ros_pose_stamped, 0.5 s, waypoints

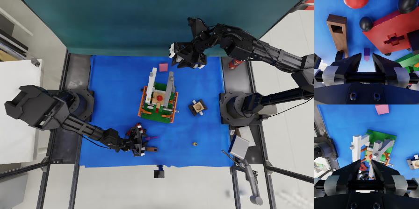R 135 -73 284, 1 43 -90, -6 -90 -43, 25. L -184 62 20, 7 -49 -87, 99 15 0, 26. Camera -147 15 801, 21 -2 -98, 2 -100 2
right_pose: {position: {x: 0.1354, y: -0.0731, z: 0.2840}, orientation: {x: -0.974, y: 0.029, z: 0.002, w: 0.223}}
right_gripper: {position: 0.0246}
left_pose: {position: {x: -0.1837, y: 0.0617, z: 0.0197}, orientation: {x: 0.629, y: 0.735, z: -0.167, w: 0.193}}
left_gripper: {position: 0.0256}

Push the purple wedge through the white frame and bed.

right_pose: {position: {x: 0.1354, y: -0.0731, z: 0.2839}, orientation: {x: -0.974, y: 0.028, z: 0.002, w: 0.223}}
right_gripper: {position: 0.0250}
left_pose: {position: {x: -0.1831, y: 0.0587, z: 0.0148}, orientation: {x: 0.624, y: 0.737, z: -0.170, w: 0.197}}
left_gripper: {position: 0.0249}
